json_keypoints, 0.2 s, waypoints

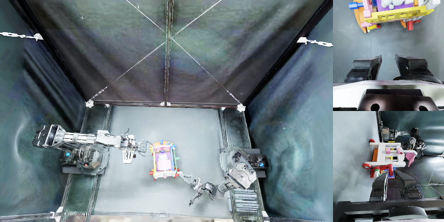R -98 -99 95, 38 93 1, -2 0 100, 14. L 3 173 183, -1 -26 -97, -100 0 1, 27. Camera -262 9 1215, 47 -1 -88, 2 -100 2
{"right": {"points": [-142.8, -210.2, 94.4, -97.2, -99.1, 78.3, -97.9, -99.1, 111.9]}, "left": {"points": [3.9, 204.4, 298.9, -20.6, 173.2, 183.2, 26.8, 173.2, 182.9]}}

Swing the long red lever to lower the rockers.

{"right": {"points": [-135.3, -211.4, 94.5, -90.1, -100.2, 85.3, -90.8, -100.1, 105.3]}, "left": {"points": [3.8, 204.2, 299.4, -21.2, 172.9, 183.7, 27.2, 172.7, 183.4]}}
